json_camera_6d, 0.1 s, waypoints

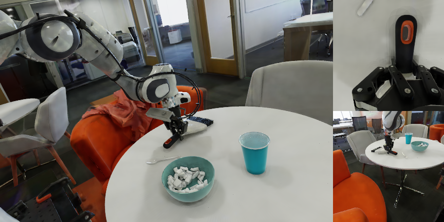R 54 120 991, 21 89 40, -72 -14 68, 37. Camera 535, -22 -89 -40
{"arm": {"position": [0.054, 0.120, 0.991], "rotation": [-0.667, 0.431, -0.608, -0.715, -0.141, 0.685], "gripper": 0.037}}

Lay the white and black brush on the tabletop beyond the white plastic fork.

{"arm": {"position": [0.058, 0.121, 0.991], "rotation": [-0.673, 0.435, -0.598, -0.707, -0.141, 0.693], "gripper": 0.062}}
